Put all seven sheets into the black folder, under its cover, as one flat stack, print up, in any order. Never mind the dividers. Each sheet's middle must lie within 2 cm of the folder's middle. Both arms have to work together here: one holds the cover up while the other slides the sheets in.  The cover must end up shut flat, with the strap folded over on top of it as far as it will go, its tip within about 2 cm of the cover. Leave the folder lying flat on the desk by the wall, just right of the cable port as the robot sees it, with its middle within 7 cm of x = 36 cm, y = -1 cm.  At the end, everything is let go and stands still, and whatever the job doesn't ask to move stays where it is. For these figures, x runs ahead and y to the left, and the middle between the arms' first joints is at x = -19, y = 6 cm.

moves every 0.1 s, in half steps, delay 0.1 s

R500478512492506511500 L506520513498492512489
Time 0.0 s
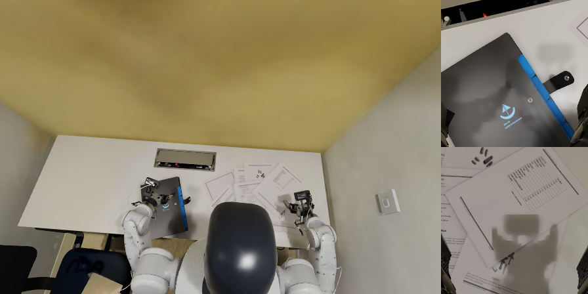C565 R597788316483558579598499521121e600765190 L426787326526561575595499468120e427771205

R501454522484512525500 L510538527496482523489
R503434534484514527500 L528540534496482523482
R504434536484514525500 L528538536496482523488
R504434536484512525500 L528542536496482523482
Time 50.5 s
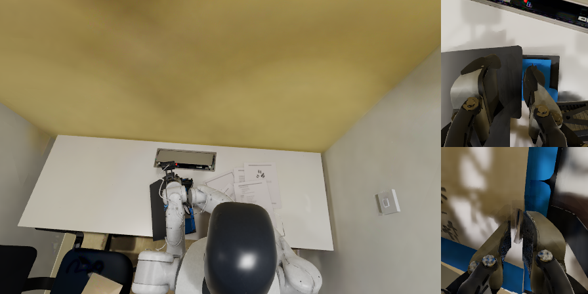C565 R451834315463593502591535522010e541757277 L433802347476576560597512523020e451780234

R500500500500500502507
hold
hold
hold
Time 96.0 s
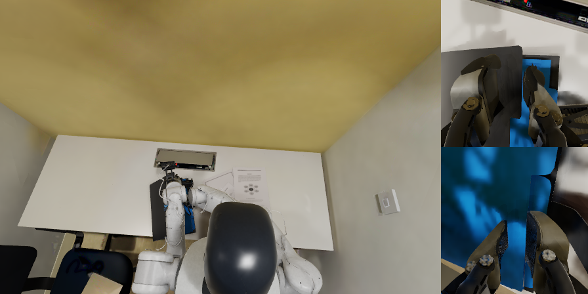C565 R451833314463593502591536522016e543754280 L433802347476576560597512522020e451780234

R500500500500500500515
R500500500500500500509
hold
hold
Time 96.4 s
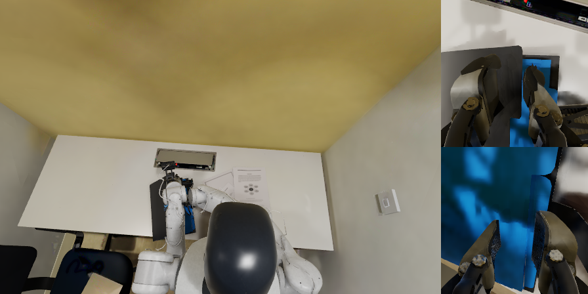C565 R451833314463593502591536522030e544754280 L433802347476576560597512522020e451780234

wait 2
R519462505498498514500
R538424510495498529500
R561434525494500523500
R567458524494500511500
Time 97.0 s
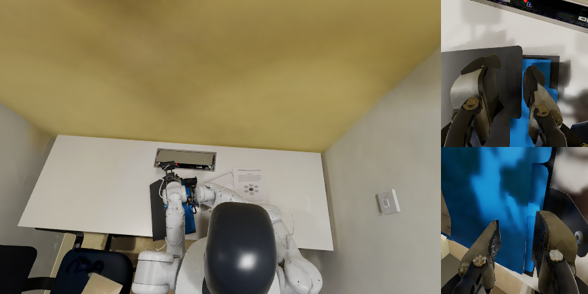C565 R458823316451587498585548522030e557755283 L433802347476576560597512522020e451780234

R562470523495500505500
R565476524496500503500
R567482524496500503500
R569486524494500503500
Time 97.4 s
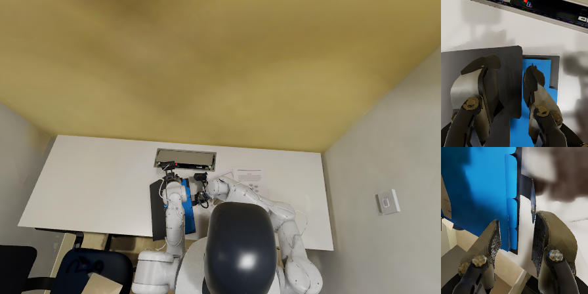C565 R469819319449586495583551521030e569754285 L433802347476576560597512522020e451780234

R570490521496502503500
R572492519498504502500
R571496515
R573498515498504502500
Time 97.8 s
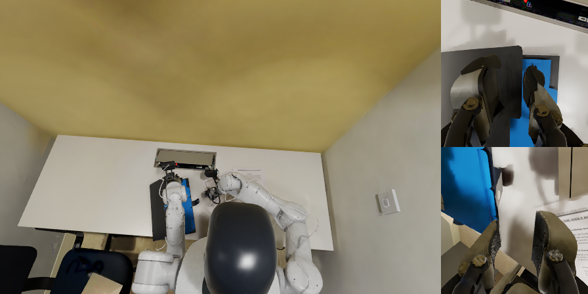C565 R484817323447584494583553518030e582753284 L433802347476576560597512522020e451780234

R575500512498506502500
R575504510498506502500
R572506509
R572504509498504500500
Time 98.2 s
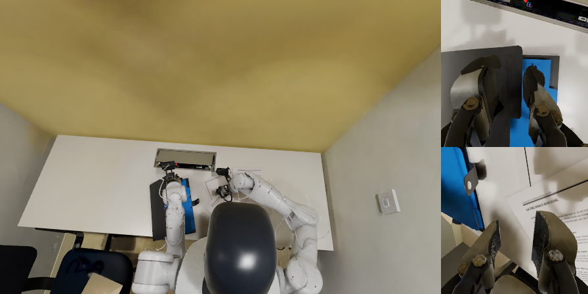C565 R497818326445584495582555516030e592752281 L433802347476576560597512522020e451780234

R572504509498506500500
R572504509498504502500
R574506508496504503500
R575504510498506500500
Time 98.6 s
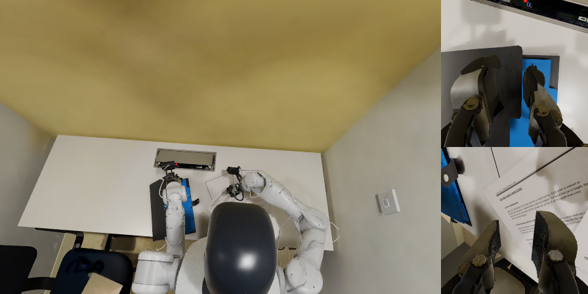C565 R513818328444583495582556513030e602750276 L433802347476576560597512522020e451780234

R575506510498506500500
R572504509
R575506510498504502500
R575506512498506502500
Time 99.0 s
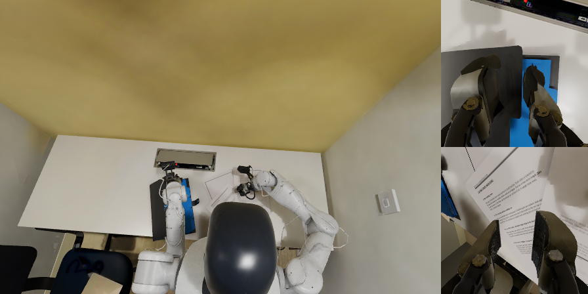C565 R526819330443582496581557511030e608748272 L433802347476576560597512522020e451780234

R577506510498506500500
R575506510498506500500
R575504510498506500500
R577506510496506501500
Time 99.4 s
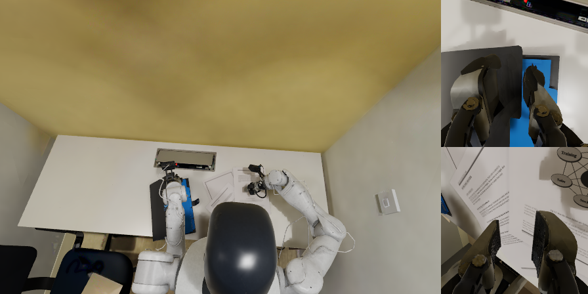C565 R542820333442581497581558507030e614746268 L433802347476576560597512522020e451780234

R575506510498506500500
R577504512498506500500
R575504510
R571504511498506500500
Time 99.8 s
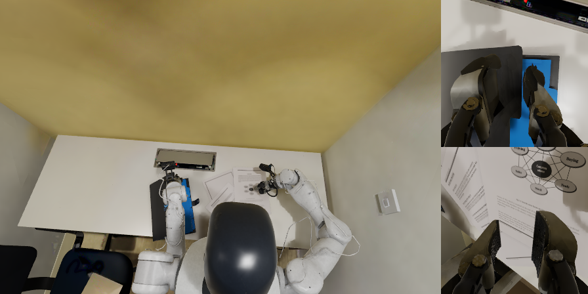C565 R555821334441581498580559505030e617745266 L433802347476576560597512522020e451780234

R546502509
R537502506
R533500505
R535500507500504502500
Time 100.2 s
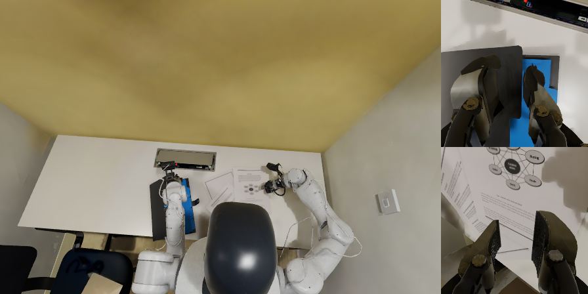C565 R565821336441580498580559503030e618744265 L433802347476576560597512522020e451780234

R531500505
R527502502
R520502501
R516500501
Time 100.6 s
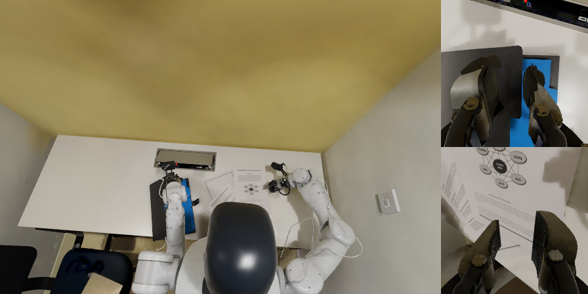C565 R569822337440580499580560502030e619743265 L433802347476576560597512522020e451780234

R514500502
R514500502
R514500502498502500500
R512498502
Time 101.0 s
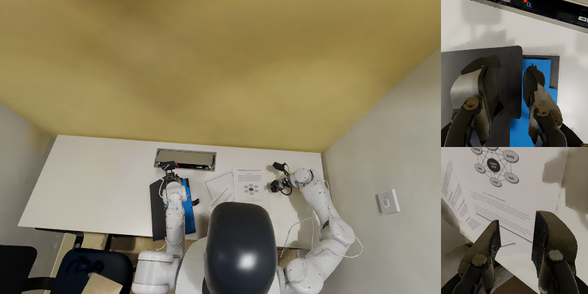C565 R572822337440580499580560501030e619743265 L433802347476576560597512522020e451780234

R506498501
hold
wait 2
R499528504
R499558508500496500500
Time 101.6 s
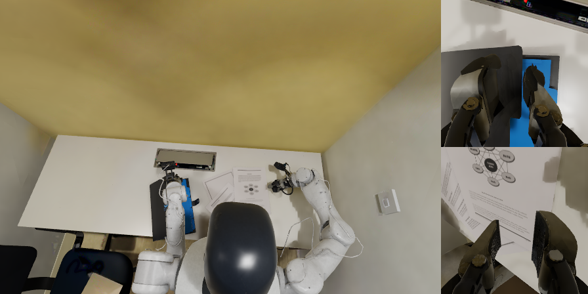C565 R573822337439580500580561501030e618744266 L433802347476576560597512522020e451780234

R499574506
R500558502
R500544498
R502530498
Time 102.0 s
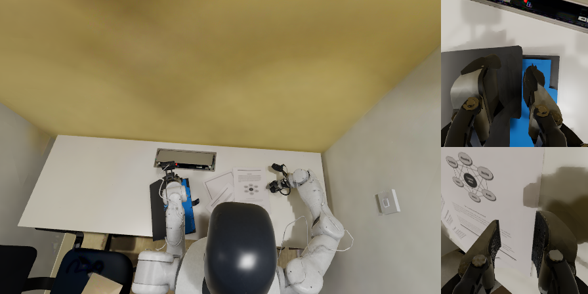C565 R573834339439579499579561502030e611748270 L433802347476576560597512522020e451780234

R501524496
R500520498500498498492
R500520498500498498492
R498514498500500500483
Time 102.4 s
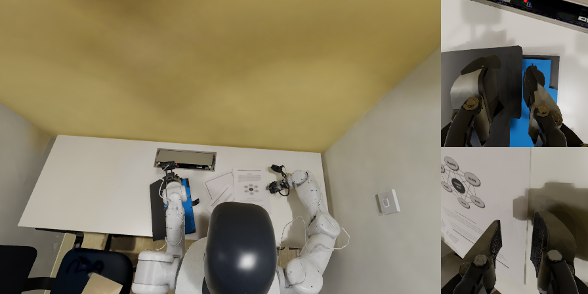C565 R572837339439580498580561503023e609749271 L433802347476576560597512522020e451780234

R499514496498500500487
R499510494498500498489
R499506496498500498495
R499504496
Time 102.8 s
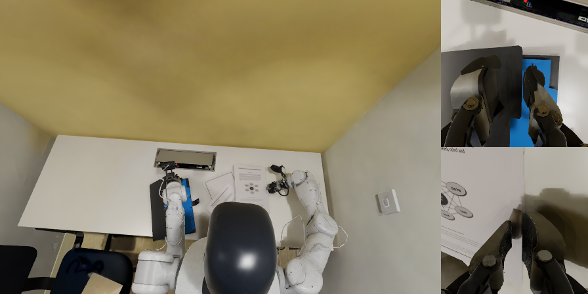C565 R572839339439580498580561502009e607750272 L433802347476576560597512522020e451780234

R501504496
R501504496
R502504498
R502492498
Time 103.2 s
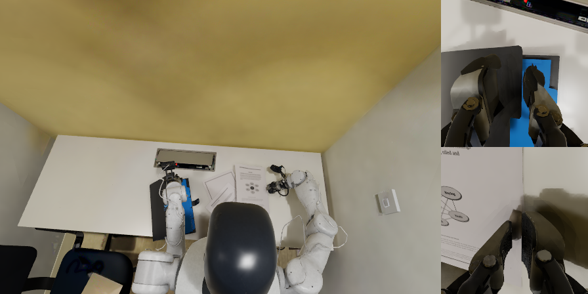C565 R572839339439580498580561502008e608750272 L433802347476576560597512522020e451780234

R502480498
R502438500
R500404502
R499386508
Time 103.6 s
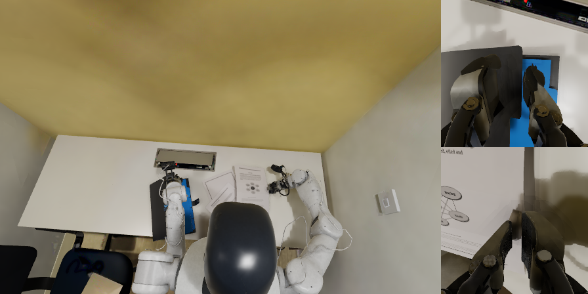C565 R572829338440580497580560501008e613746269 L433802347476576560597512522020e451780234

R499388506e546446483
R499390506e540444486
R503392504
R500434502
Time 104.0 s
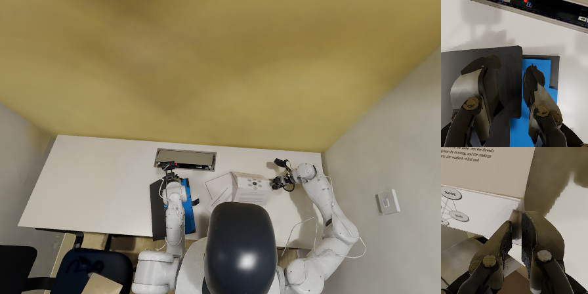C565 R572808338440580497580560501008e621737266 L433802347476576560597512522020e451780234

R499474504
R500496500
hold
hold
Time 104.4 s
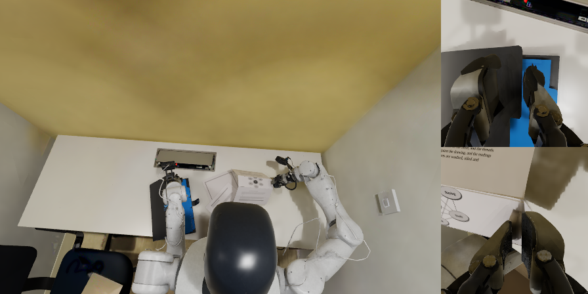C565 R572804339440580497580560502008e622735266 L433802347476576560597512522020e451780234

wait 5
R471500496502498500500
R440502491502494500500
R425506486500492500500
R451506487
R454506489500494498500
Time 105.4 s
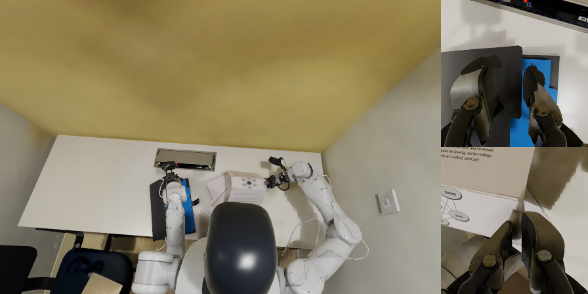C565 R562804337440580496580560504008e621736267 L433802347476576560597512522020e451780234

R442506489
R423504484500492500500
R452506489500494500500
R454506491502496498500e488496516
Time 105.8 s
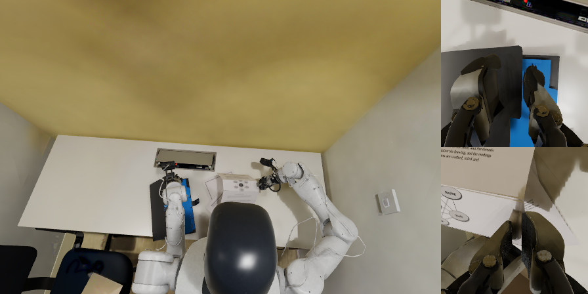C565 R550805335440580494580560508008e619737269 L433802347476576560597512522020e451780234

R442506489501496496500e485496521
R423500484499490496500
R452500491500494498500
R454500493501496496500
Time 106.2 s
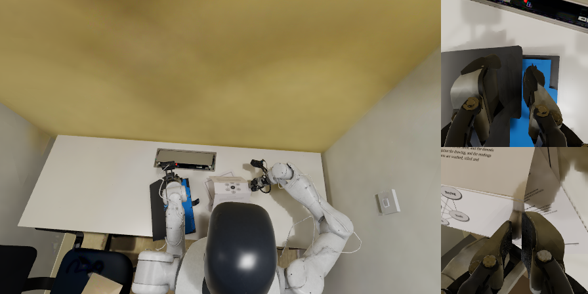C565 R538805332442581492581558510008e615737273 L433802347476576560597512522020e451780234

R442502491503496491500
R421498484503490493500
R452498491501494496500
R454500493501496496500
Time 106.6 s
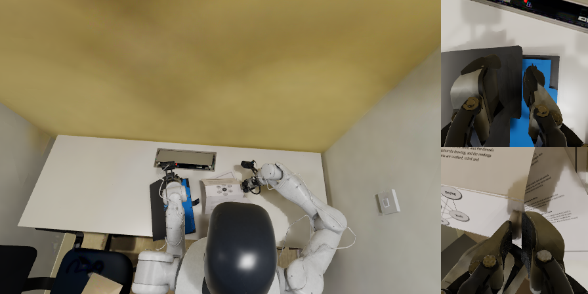C565 R528805331446584491583554513008e611738277 L433802347476576560597512522020e451780234

R442502491503496491500
R423498484503492491500
R450498492503494495500
R454504493503496493500
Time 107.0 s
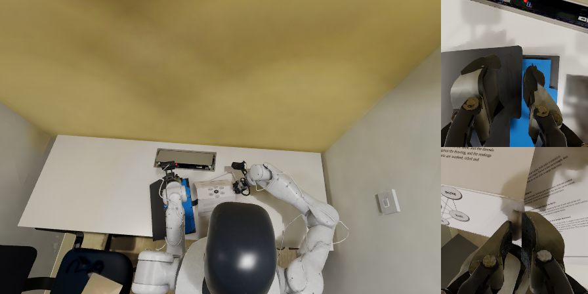C565 R517805329451586490585550515008e604738282 L433802347476576560597512522020e451780234

R444510493502498488500
R423508486504496487500
R452506493503498491500
R456510491503498491500
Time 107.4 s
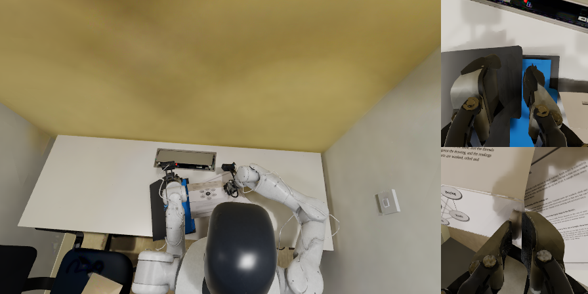C565 R506806327457590491588544517008e595739287 L433802347476576560597512522020e451780234

R446516492504500485500
R426516483504498485500
R454510491503498491500
R456512493503498491500
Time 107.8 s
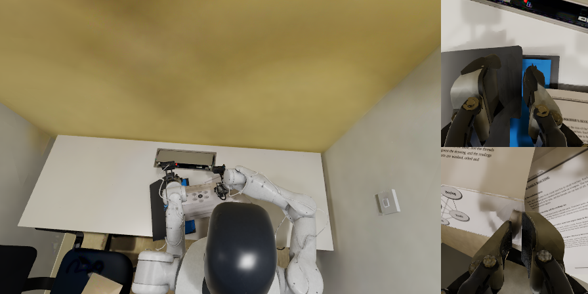C565 R494809324466594492592535518008e582739291 L433802347476576560597512522020e451780234

R446520494504500487500
R426522483504498487500
R456514491503500491500
R458522492
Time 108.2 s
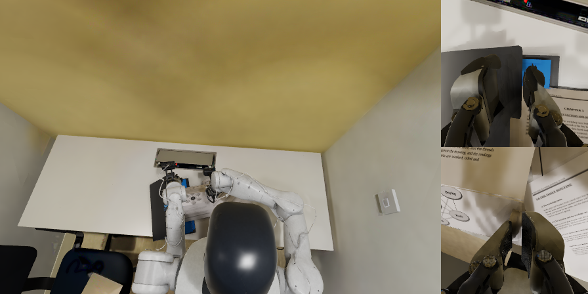C565 R484812322473596494594528519008e570740293 L433802347476576560597512522020e451780234

R448532494
R434538482502498498500
R460524488
R460524490502500502500
